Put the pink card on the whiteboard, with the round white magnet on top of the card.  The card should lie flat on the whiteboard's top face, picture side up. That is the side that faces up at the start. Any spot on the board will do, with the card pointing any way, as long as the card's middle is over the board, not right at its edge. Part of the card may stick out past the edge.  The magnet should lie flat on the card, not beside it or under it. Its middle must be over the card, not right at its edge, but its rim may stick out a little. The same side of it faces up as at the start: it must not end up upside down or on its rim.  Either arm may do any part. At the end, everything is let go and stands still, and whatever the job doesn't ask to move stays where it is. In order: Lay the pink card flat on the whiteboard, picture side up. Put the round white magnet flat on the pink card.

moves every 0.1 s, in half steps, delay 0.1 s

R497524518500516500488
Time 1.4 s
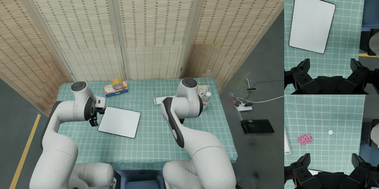C559 R549738356499600497501497400085e554650241 L426738353501600496504496400085e429650238

R494548536500532500488
R492550534500532500490
R490572542498534500500
R488584547496534500500
R488592553496538502500
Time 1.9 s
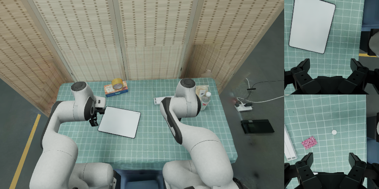C559 R549742361499600499486499401073e553649246 L426738353501600496504496400085e429650238

R485598557496540502500
R485602559496542502500
R485600559496540502500
R485598561496540502500
R485594565496542504500
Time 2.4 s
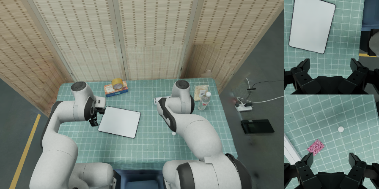C559 R547758370500600500464500407073e551644263 L426738353501600496504496400085e429650238

R485590567496542504500
R485592569496542504500
R483594569496542504500
R485596567498540502500
R485600563498540502500
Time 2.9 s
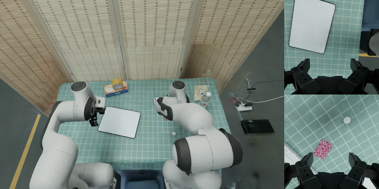C559 R545772380499600500441500419073e550643283 L426738353501600496504496400085e429650238

R489604560498540500500
R494604554496538498500
R496600548498538498500
R496592540498534498500
R498580534498530498500
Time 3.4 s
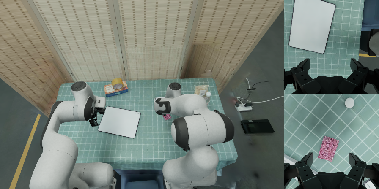C559 R542788389499600500423499436073e552647302 L426738353501600496504496400085e429650238

R501568528498526498500
R503548522500518498500
R503540518500516498500
R501536514500516498500
R501534512500516496500
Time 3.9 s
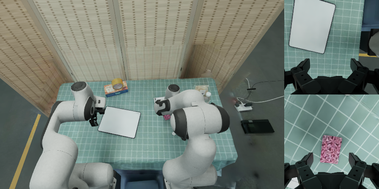C559 R542797392498600500414499449073e552651312 L426738353501600496504496400085e429650238

R499536512500516496500
R499536512500514496500
R499538512500514496500
R501538512500514498500
R501532512500510498500
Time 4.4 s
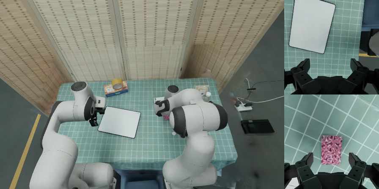C559 R542800393499600500410499457073e552653315 L426738353501600496504496400085e429650238

R502526510500506498500
R502520508
R502516508
R502514508
R502514508
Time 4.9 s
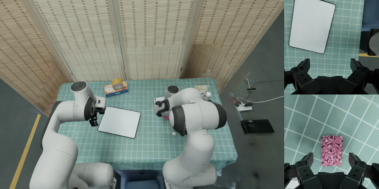C559 R542802393499600500408499460073e552654317 L426738353501600496504496400085e429650238

R500516506
R500516506
R500516506
R502516506
R502516506
R502516506
R502516506
R500516506
R500514504
R500512504
R500508504
R500510502
R500512502
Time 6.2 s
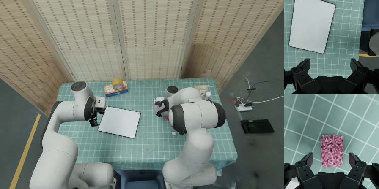C559 R542804394499600500408499461073e552655319 L426738353501600496504496400085e429650238

R498518500
R498524500
R496526498
R496526498500498498500
R498524500
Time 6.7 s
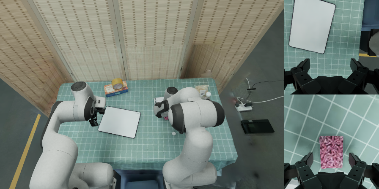C559 R541806393499600500408500461073e551656320 L426738353501600496504496400085e429650238

R500522502
R500520502
R502518504
R502516504
R502514504
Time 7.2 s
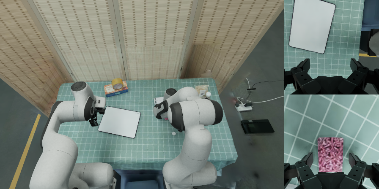C559 R541809393500600500408500460073e551657323 L426738353501600496504496400085e429650238

R500512502
R500512502
R500510502
R500508502
R502506504
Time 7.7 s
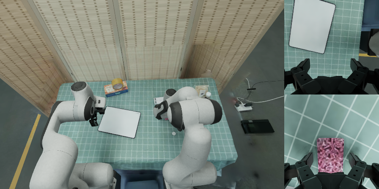C559 R541811393500600500408500460073e551658324 L426738353501600496504496400085e429650238

R502504504
R502504504
R500504502
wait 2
R500502502500500500493
R502504502500500500493
R502502502500500500487
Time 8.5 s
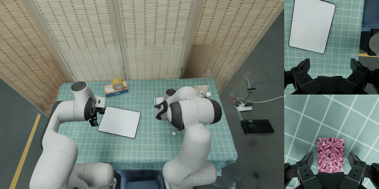C559 R541811393500600500408500460070e551659324 L426738353501600496504496400085e429650238

R502502500500500500494
R502502500500500500490
R500502500
R500500500500500500492
R496502498
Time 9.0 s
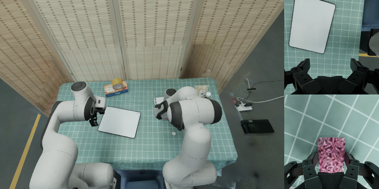C559 R542811393500600500408500461056e551659324 L426738353501600496504496400085e429650238

R496502498500498500491
R494504496500498500494
R494504496500498500494
R494504496498498500495
R496504496
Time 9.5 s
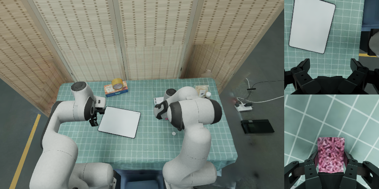C559 R542811394500600501408501460051e551658324 L426738353501600496504496400085e429650238

R496504496
R496504496
R498504496
R498504496
R498504496
R498504496
R498504496
R498504496
R498504496
R498504496
R498482496498498500460
R496462496
R474430493
R452400490
R429396485504498502490
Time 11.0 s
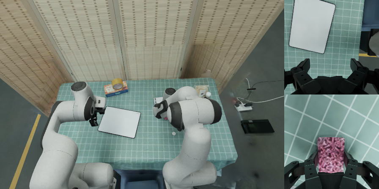C559 R539809393501600498409500459051e550657322 L426738353501600496504496400085e429650238

R413406482
R407424476506500502490
R407448468
R409464466
R411470466502502502490
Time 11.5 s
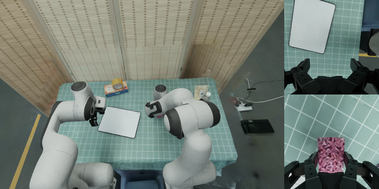C559 R523800392501600499410500457051e546654316 L426738353501600496504496400085e429650238

R443472475
R443472479
R439472483
R425472484502502500490
R440472489
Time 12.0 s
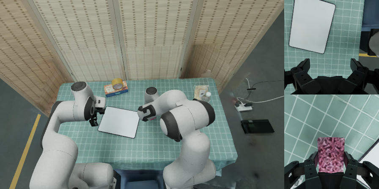C559 R508799388500600499410500456051e541654315 L426738353501600496504496400085e429650238

R434474491
R432478495504500500490
R422480494
R440484497
R434488495502500502490
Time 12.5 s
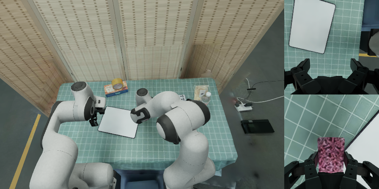C559 R494797384501600500410500456051e537654314 L426738353501600496504496400085e429650238

R428490497
R428492499502498500490
R416496496
R412500496
R432500499
